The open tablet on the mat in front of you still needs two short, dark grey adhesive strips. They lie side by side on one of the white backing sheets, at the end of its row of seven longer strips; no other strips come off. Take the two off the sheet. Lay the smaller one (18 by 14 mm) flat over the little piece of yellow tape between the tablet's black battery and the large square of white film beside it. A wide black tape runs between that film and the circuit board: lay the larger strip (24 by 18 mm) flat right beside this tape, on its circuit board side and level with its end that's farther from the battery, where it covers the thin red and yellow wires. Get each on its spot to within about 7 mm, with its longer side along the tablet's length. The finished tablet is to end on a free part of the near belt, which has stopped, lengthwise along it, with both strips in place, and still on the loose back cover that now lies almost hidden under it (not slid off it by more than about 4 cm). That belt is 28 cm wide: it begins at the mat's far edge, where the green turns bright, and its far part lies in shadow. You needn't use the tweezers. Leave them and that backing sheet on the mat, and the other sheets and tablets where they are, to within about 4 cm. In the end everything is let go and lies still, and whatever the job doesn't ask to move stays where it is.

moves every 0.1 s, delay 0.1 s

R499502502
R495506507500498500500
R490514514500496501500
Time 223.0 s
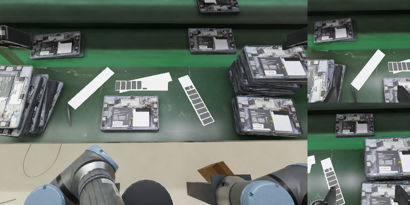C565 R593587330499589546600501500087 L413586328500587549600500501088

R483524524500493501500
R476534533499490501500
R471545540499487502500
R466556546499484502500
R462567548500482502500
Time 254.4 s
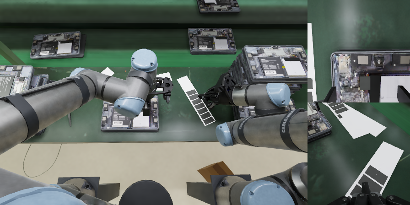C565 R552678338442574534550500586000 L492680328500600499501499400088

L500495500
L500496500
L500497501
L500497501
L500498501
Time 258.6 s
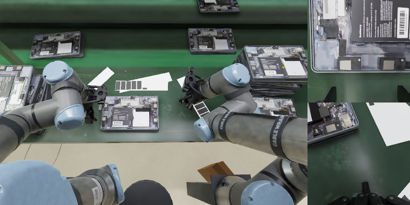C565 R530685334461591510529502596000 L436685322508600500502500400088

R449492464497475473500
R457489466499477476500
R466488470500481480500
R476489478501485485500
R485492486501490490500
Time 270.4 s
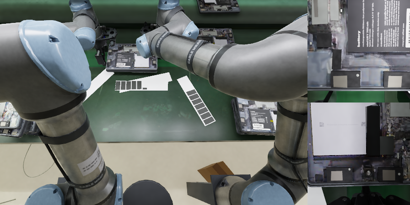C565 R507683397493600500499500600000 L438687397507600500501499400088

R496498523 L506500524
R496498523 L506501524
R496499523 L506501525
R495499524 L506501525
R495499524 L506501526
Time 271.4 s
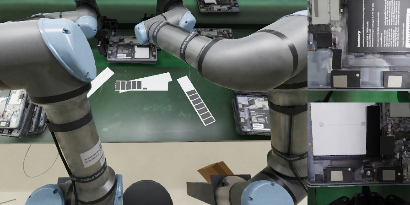C565 R507684412493600500499500600000 L438687411507600500501499400088

R496504522 L506506524
R496503518 L506506520
R496505517 L506507518
R496507515 L506509517
R496508512 L506510513
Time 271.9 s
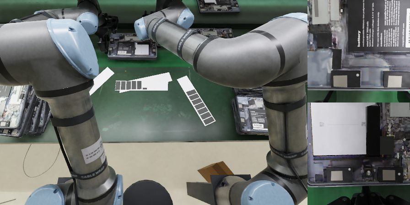C565 R507686418493600500499500600000 L438689417507600500501499400088

R496509509 L506511511
R496508506 L506510507
R496507503 L506508505
R496505502 L506507503
R496504501 L506506502
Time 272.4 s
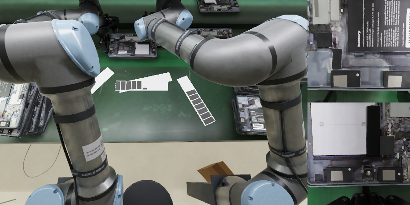C565 R507689420493600500499500600000 L438692420507600499501499400088

R496502501 L506505502
R496501500 L506504501
R499500500 L503503501
R502500500 L500502501
R505499500 L497501500
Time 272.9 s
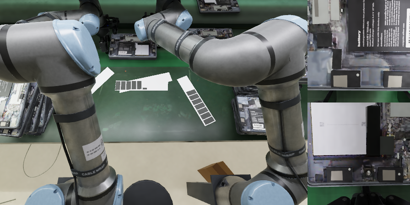C565 R507690421493600500499500600000 L438693420507600500501500400088

R508498500 L495500500
R509492500 L493494500
R511485501 L491489500
R510482501 L492485500
R508479500500501500540 L494480501
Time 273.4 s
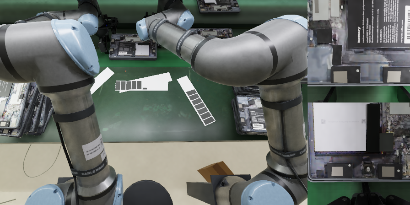C565 R508689421492600500499500600000 L437693420508600499501499400088

R506477500500501500540 L495476501
R505475500500501500540 L497475501
R503474501500500500540 L498474501
R503473501501500500540 L498474501
R503472501501500500540 L499474501
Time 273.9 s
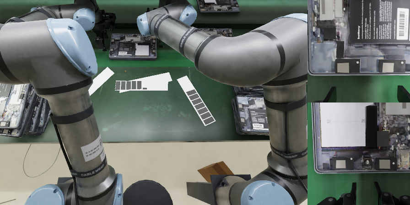C565 R509683420492600499499501600035 L435687420508600499501499400088

R503472501501500500540 L499473501
R503473501500500500540 L499474501
R503479501500500500535 L499480501
R503484501500500500520 L499485501
R502490501500500500508 L499491501
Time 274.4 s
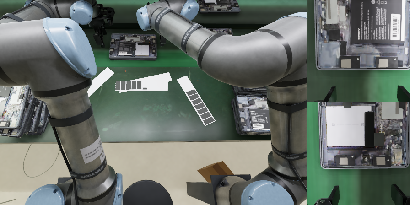C565 R510676420493600500499500600080 L435680420508600499501499400088

R502493501500500500507 L500494501
R502495501 L500496501
R502496501 L500497501
R501496501 L500497501
R501497501 L500498501
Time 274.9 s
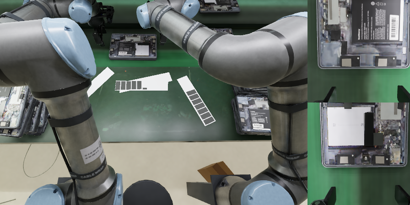C565 R510675420493600499499501600087 L435678420508600499501499400088

hold
hold
hold
hold
hold
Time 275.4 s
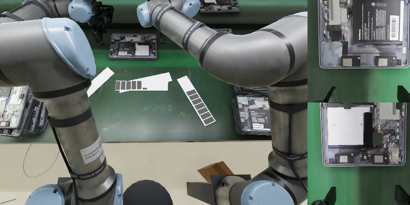C565 R510674421493600500499500600087 L435678420508600500501500400088

hold
hold
hold
hold
hold
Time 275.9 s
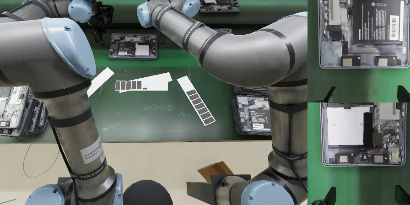C565 R510674421493600500499500600087 L435678421508600500501500400088

hold
hold
hold
hold
hold
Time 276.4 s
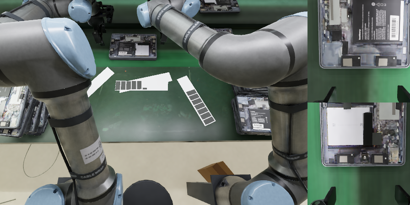C565 R510674421492600500499500600087 L435678421508600500501500400088

done
